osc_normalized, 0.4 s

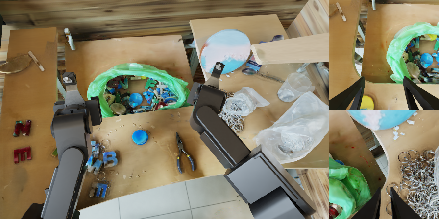R 613 -211 101, 47 -24 -85, -45 -90 1, 15. L 579 162 151, 68 7 -73, 10 -99 0, 60. Camera 272 20 750, 42 -13 -90, -10 -99 10

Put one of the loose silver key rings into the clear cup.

[-0.002, 0.001, 0.003, 0.000, 0.000, 0.000, 0.71, 0.000, 0.000, 0.000, 0.000, 0.000, 0.000, -0.20]
